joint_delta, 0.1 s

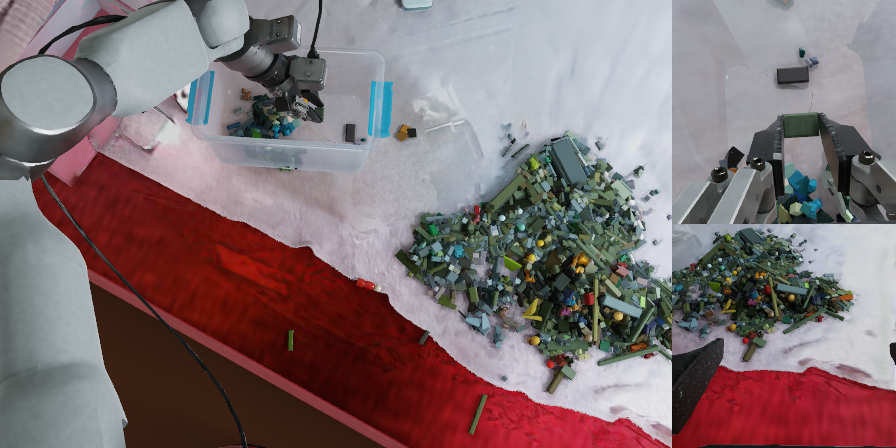R joints -114 78 74 134 19 -31 -40, 305 -335 228, 80 20 -57, 25 -97 1, 100. L joints -23 -46 98 -53 -62 4 48, 595 316 81, 17 -40 -90, -91 -41 1, 22. Camera 125 25 1274, 25 14 -96, 48 -88 0

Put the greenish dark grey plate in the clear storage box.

L541479473535505491497478
